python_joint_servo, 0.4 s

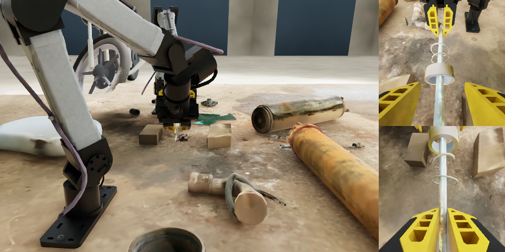R joints 44 75 45 -34 -31 -45, 145 -169 101, -10 63 -77, 99 12 -2, 10. L joints -71 98 56 6 11 6, 125 -23 119, 9 -82 -57, -99 -12 2, 66. Camera 251 -934 330, -9 95 -28, 100 10 0
right.servo_j([0.774, 1.302, 0.780, -0.598, -0.538, -0.783])
right.gripper.move(0.010)
left.servo_j([-1.244, 1.706, 0.972, 0.113, 0.190, 0.107])
left.gripper.move(0.066)

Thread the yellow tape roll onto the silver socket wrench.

right.servo_j([0.810, 1.286, 0.766, -0.566, -0.502, -0.704])
right.gripper.move(0.000)
left.servo_j([-1.219, 1.495, 1.009, -0.165, 0.202, 0.144])
